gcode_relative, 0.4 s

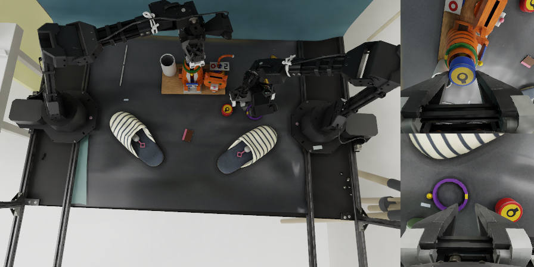R 54 -201 48, -25 -7 -97, -23 97 -1, 25. L 180 15 175, -1 1 -100, -96 -29 0, 41. Camera -269 -23 943, 23 0 -97, 4 -100 1

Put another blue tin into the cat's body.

T1 G91 G1 X-3.9 Y-1.0 Z-13.3 A0.0 B0.0 C0.0 S25.0
T2 G91 G1 X0.4 Y-0.3 Z-0.7 A0.0 B0.0 C0.0 S28.6
